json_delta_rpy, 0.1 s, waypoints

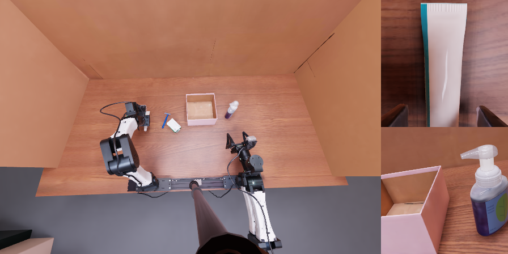R 239 -215 168, 97 18 -13, 15 -97 -21, 91. L 395 326 33, 39 -1 -92, -3 -100 0, 44. Camera 36 39 894, 33 -1 -94, -3 -100 0

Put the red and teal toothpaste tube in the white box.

{"right": {"position": {"x": 0.0, "y": 0.0, "z": 0.2}}, "left": {"position": {"x": -0.6, "y": -0.8, "z": -22.5}, "rotation": {"roll": 0.4, "pitch": 0.7, "yaw": 0.0}, "grip": 0.50}}
